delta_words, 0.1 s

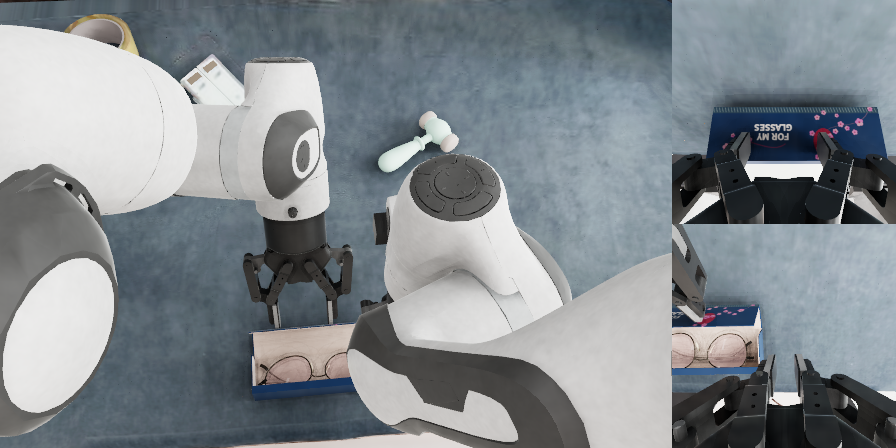R 93 750 269, 1 100 1, 100 -1 10, 18. L -43 802 308, 6 82 -57, 100 0 9, 60. Camera 865, 0 88 48, 100 0 0

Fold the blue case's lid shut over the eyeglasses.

R right 33 up 11 away 7 tipaway 0 close 1 L right 2 up 5 near 16 tipaway 0
